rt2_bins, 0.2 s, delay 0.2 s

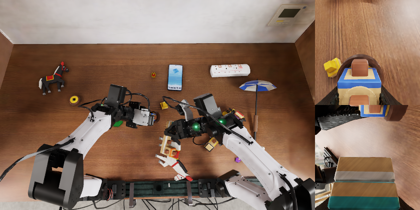R 200 -31 155, 0 77 -64, 22 -62 -75, 31. L 282 48 109, 12 -75 -65, -92 16 -35, 31. Camera 14 29 860, 39 -2 -92, -2 -100 1

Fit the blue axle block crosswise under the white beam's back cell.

0 128 128 128 128 128 128 255 126 125 130 127 127 126 255
